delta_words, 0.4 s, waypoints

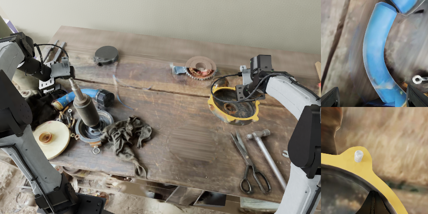R 349 659 481, 7 91 41, 100 -9 4, 0. L -388 600 500, 29 92 25, 21 20 -96, 69. Camera 709, 0 84 55, 100 0 0

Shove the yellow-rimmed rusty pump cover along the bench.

R right 45 down 7 near 3 tipnear 1 cw 6 tipright 4 L right 6 down 16 away 4 tipnear 1 close 1
